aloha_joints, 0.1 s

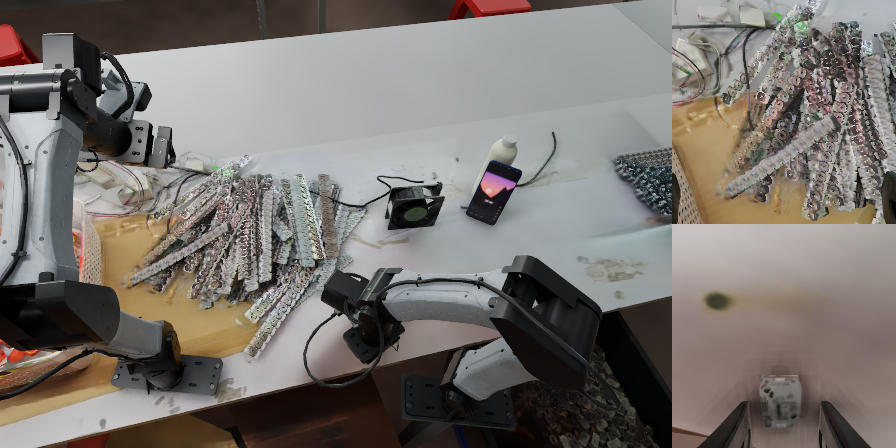R joints 63 81 36 -46 0 21, 85 -110 15, -2 -2 -100, 67 -75 1, 34. L joints 12 77 99 -83 6 11, 280 321 323, 49 0 -87, 0 -100 0, 98. Camera -192 -39 842, 57 3 -82, 8 -100 3
[0.217, 1.351, 1.735, -1.451, 0.108, 0.189, 1.00, 1.103, 1.420, 0.625, -0.802, -0.003, 0.372, 0.35]

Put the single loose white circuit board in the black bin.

[0.217, 1.351, 1.735, -1.451, 0.108, 0.189, 1.00, 1.096, 1.428, 0.606, -0.749, -0.008, 0.368, 0.34]
